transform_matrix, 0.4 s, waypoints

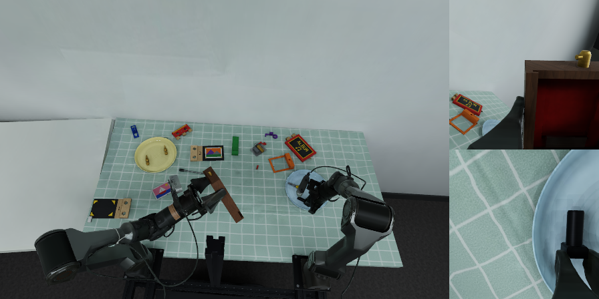R 254 -313 31, 8 17 -98, 89 -46 -1, 17. L 181 55 300, 57 -80 22, -75 -38 54, 86. Camera -141 30 1025, 53 1 -85, 6 -100 3
right matrix: 0.454 0.887 0.079 0.254 0.871 -0.461 0.171 -0.313 0.188 -0.008 -0.982 0.031; gripper: 0.017
left matrix: 0.348 -0.748 0.565 0.181 0.471 -0.382 -0.795 0.055 0.811 0.543 0.219 0.300; gripper: 0.086

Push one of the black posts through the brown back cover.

right matrix: 0.238 0.960 0.147 0.257 0.963 -0.254 0.094 -0.279 0.128 0.119 -0.985 0.078; gripper: 0.003
left matrix: 0.346 -0.748 0.567 0.182 0.468 -0.386 -0.795 0.054 0.813 0.540 0.216 0.303; gripper: 0.074
